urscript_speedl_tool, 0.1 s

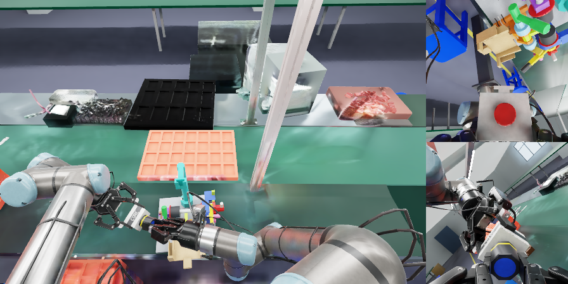R -194 684 291, -95 12 28, 28 71 65, 37. L -238 671 308, 83 49 -28, 41 -18 89, 61. Camera 974, 0 73 68, 100 0 0

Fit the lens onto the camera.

speedl(in_tool([0.000, 0.000, 0.000, 0.08, 0.00, 0.40]), a=5) # right
rq_move(255) # right
speedl(in_tool([0.000, 0.000, 0.000, 0.00, 0.00, 0.00]), a=5) # left
rq_move(195) # left
